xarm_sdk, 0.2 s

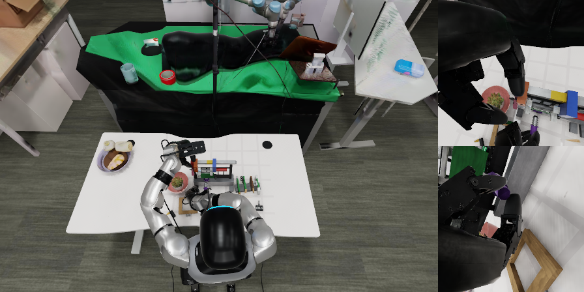R 324 47 67, 70 -61 -37, 8 58 -81, 16, tips -8 76 126, 1 101 124, -44 50 62. L 371 96 276, -38 -34 -86, -90 35 26, 29, tips -15 -68 126, -14 -107 125, -52 -47 58. Camera -146 11 1138, 57 -3 -82, -7 -100 -1
right.set_servo_cartesian([323.7, 47.1, 67.2, -114.7, 27.1, -143.3])
right.set_gripper_position(130)
right.move_thumb(-8.1, 75.9, 126.0)
right.move_index(1.4, 101.0, 124.2)
right.move_middle(-43.7, 50.4, 62.0)
left.set_servo_cartesian([370.9, 96.2, 275.8, 162.9, -25.9, -103.4])
left.set_gripper_position(244)
left.move_thumb(-14.9, -68.2, 126.1)
left.move_index(-14.1, -106.7, 125.0)
left.move_middle(-51.6, -47.3, 58.4)

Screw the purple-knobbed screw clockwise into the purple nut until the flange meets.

right.set_servo_cartesian([325.4, 47.2, 68.9, -115.0, 27.5, -143.7])
right.set_gripper_position(0)
right.move_index(1.3, 101.3, 124.3)
left.set_servo_cartesian([370.9, 96.5, 275.8, 162.9, -25.9, -103.4])
left.set_gripper_position(290)
left.move_thumb(-14.8, -68.7, 126.0)
left.move_index(-13.9, -105.9, 124.8)
